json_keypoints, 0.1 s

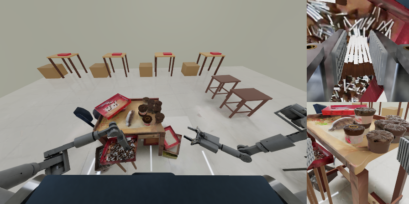R 396 -243 159, 56 81 -14, 82 -57 0, 78. L 361 221 -59, -7 -15 -99, -89 -44 13, 23. Base. Camera 57 2 745, 75 0 -66, 0 -100 0
{"right": {"points": [328.2, -340.9, 175.6, 355.3, -215.1, 159.0, 436.3, -271.2, 159.2]}, "left": {"points": [369.6, 238.6, 59.4, 342.4, 211.2, -56.2, 380.3, 230.1, -61.8]}, "base": [0.0, 0.0, 0.000]}

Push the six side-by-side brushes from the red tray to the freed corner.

{"right": {"points": [328.0, -341.0, 175.5, 354.5, -214.7, 158.9, 437.1, -272.0, 159.3]}, "left": {"points": [376.7, 233.2, 81.0, 352.2, 205.8, -35.0, 387.8, 223.2, -39.8]}}
